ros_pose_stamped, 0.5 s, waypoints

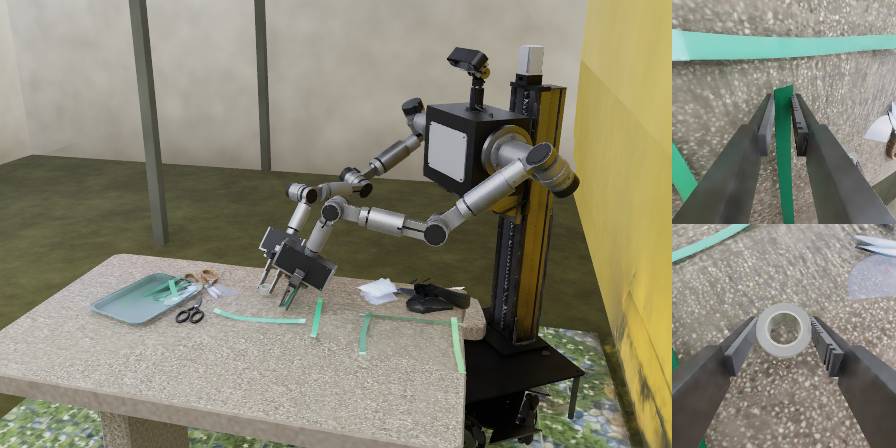R 644 -55 30, 55 28 -79, 45 -89 0, 41. L 623 83 36, 38 -19 -91, 73 -54 42, 13. Camera 1026 1618 851, -32 -88 -34, -94 34 0
right_pose: {position: {x: 0.6443, y: -0.0555, z: 0.0297}, orientation: {x: -0.920, y: -0.219, z: -0.317, w: 0.076}}
right_gripper: {position: 0.0406}
left_pose: {position: {x: 0.6228, y: 0.0832, z: 0.0355}, orientation: {x: 0.867, y: 0.448, z: 0.127, w: 0.177}}
left_gripper: {position: 0.0129}

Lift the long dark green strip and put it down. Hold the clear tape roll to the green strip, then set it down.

right_pose: {position: {x: 0.6437, y: -0.0554, z: 0.0240}, orientation: {x: -0.920, y: -0.219, z: -0.316, w: 0.078}}
right_gripper: {position: 0.0345}
left_pose: {position: {x: 0.6208, y: 0.0787, z: 0.0309}, orientation: {x: 0.867, y: 0.449, z: 0.127, w: 0.177}}
left_gripper: {position: 0.0055}
